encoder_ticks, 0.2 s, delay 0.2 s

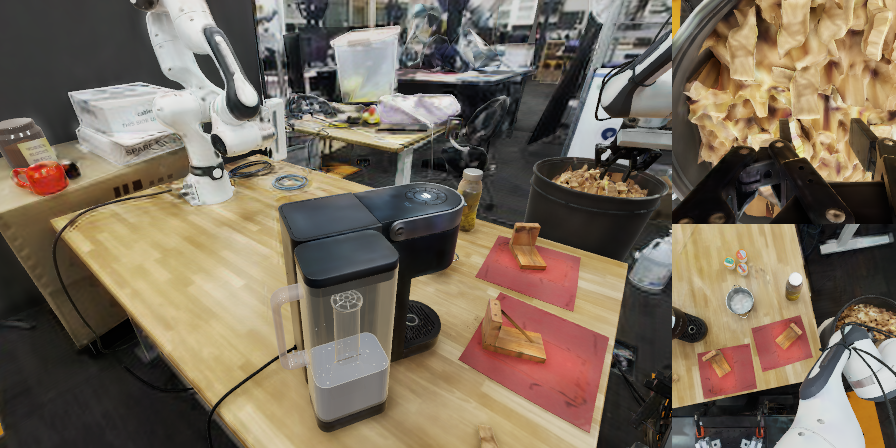R joints -27 38 -23 -98 19 147 2, 482 -549 173, 11 -21 -97, 88 47 0, 48. Camera 264 598 542, 69 -52 -50, -61 -79 -2
1741,2482,1781,928,2262,3718,2070,48

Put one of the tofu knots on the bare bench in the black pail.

1795,2397,1755,833,2233,3723,2095,48
